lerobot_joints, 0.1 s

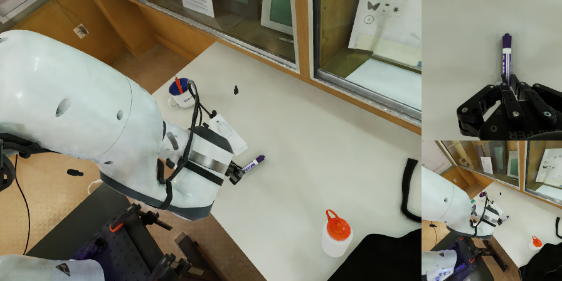R joints -27 43 13 -123 -122 171 -67, 514 -39 27, 34 -7 -94, -21 -98 0, 14. Camera 386 -393 700, 17 60 -78, 70 -63 -33
{"j1.pos": -26.6, "j2.pos": 42.8, "j3.pos": 13.3, "j4.pos": -122.9, "j5.pos": -121.7, "j6.pos": 171.3, "j7.pos": -66.5, "grip.pos": 16}

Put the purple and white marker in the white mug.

{"j1.pos": -22.0, "j2.pos": 33.3, "j3.pos": 9.0, "j4.pos": -130.1, "j5.pos": -97.9, "j6.pos": 176.7, "j7.pos": -82.7, "grip.pos": 0}
